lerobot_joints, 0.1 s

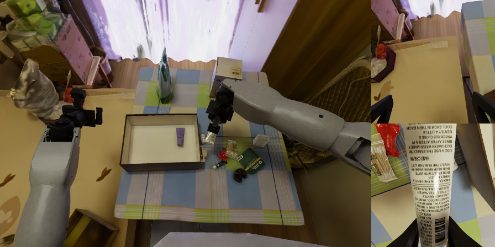R joints -51 -35 77 88 36 16 78, 553 -90 159, 1 0 -100, 37 93 0, 30. L joints -11 24 11 -104 12 44 8, 563 444 215, 78 8 -62, -1 -99 -15, 89. Torso joints -170. Base. Head 0 62. Camera 159 61 860, 47 -2 -88, 1 -100 2
{"right_j1.pos": -50.6, "right_j2.pos": -35.4, "right_j3.pos": 77.0, "right_j4.pos": 88.0, "right_j5.pos": 35.8, "right_j6.pos": 15.5, "right_j7.pos": 77.6, "right_grip.pos": 33, "left_j1.pos": -10.7, "left_j2.pos": 24.1, "left_j3.pos": 10.6, "left_j4.pos": -103.6, "left_j5.pos": 12.1, "left_j6.pos": 43.7, "left_j7.pos": 7.7, "left_grip.pos": 99, "t1.pos": -170.0, "forward.pos": 0.0, "left.pos": 0.0, "turn_left.pos": 0.0, "pan.pos": 0.0, "tilt.pos": 62.1}

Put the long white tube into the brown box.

{"right_j1.pos": -51.0, "right_j2.pos": -32.9, "right_j3.pos": 77.3, "right_j4.pos": 88.0, "right_j5.pos": 35.6, "right_j6.pos": 15.0, "right_j7.pos": 78.9, "right_grip.pos": 27, "left_j1.pos": -10.7, "left_j2.pos": 24.1, "left_j3.pos": 10.6, "left_j4.pos": -103.6, "left_j5.pos": 12.1, "left_j6.pos": 43.7, "left_j7.pos": 7.7, "left_grip.pos": 98, "t1.pos": -170.0, "forward.pos": 0.0, "left.pos": 0.0, "turn_left.pos": 0.0, "pan.pos": 0.0, "tilt.pos": 62.1}
